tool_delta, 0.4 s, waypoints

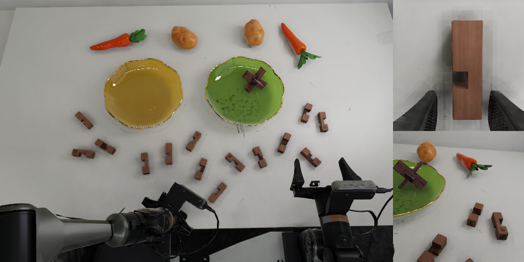R 299 692 186, 3 24 97, 100 -9 0, 100. L -65 836 88, 13 97 22, 84 1 -55, 35. Camera 850, 0 93 37, 100 0 0

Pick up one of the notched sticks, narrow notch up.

L501500500500500499471
